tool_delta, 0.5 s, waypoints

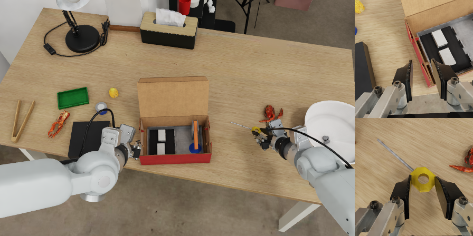R 278 983 489, -28 70 66, 92 1 38, 31. L -134 908 414, 15 79 59, 97 0 -25, 23. Camera 1049, 0 88 48, 100 0 0

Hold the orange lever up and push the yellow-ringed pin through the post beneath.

R516479502520499480469 L506580514507502492501
